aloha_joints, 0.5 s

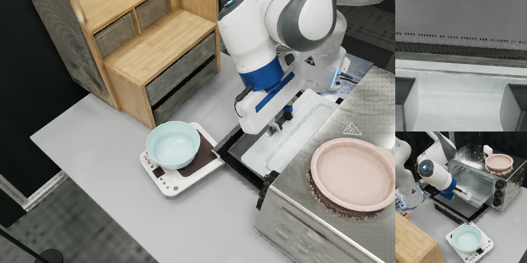R joints 27 -17 -24 -161 42 141 106, 363 83 110, 2 53 -85, -100 4 0, 31. Camera 828 285 715, -42 -44 -79, -64 76 -8
[0.475, -0.289, -0.427, -2.802, 0.738, 2.457, 1.855, 0.39]

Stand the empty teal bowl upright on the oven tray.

[0.358, -0.330, -0.417, -2.747, 0.519, 2.463, 1.920, 0.39]
